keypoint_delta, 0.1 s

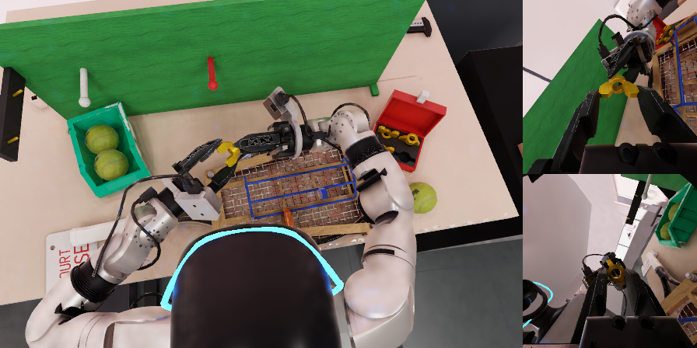R -39 507 216, -95 -22 -22, -27 94 23, 24. L -61 505 198, 70 4 71, 43 78 -46, 45. Camera 692, 0 95 31, 100 0 0

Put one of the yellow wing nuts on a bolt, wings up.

R500500500494522505506478495 L500500500481465521519535479
